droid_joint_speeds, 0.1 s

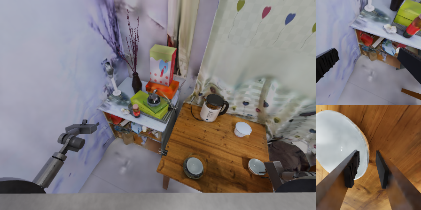R joints 64 -43 -85 -67 54 37 79, 322 -711 66, 29 3 -96, -95 -9 -29, 25. L joints 82 82 -93 -80 12 43 -19, 641 514 238, 75 -3 -66, -1 -100 2, 96. Torso joints 340. Base. Camera 62 0 1104, 66 1 -75, 0 -100 -1

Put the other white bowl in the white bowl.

[0.06, -0.01, -0.03, 0.09, 0.04, -0.03, -0.07, 0.81, 0.00, 0.00, 0.00, 0.00, 0.00, 0.00, 0.00, 0.00, 0.000, 0.000, 0.000, 0.00]
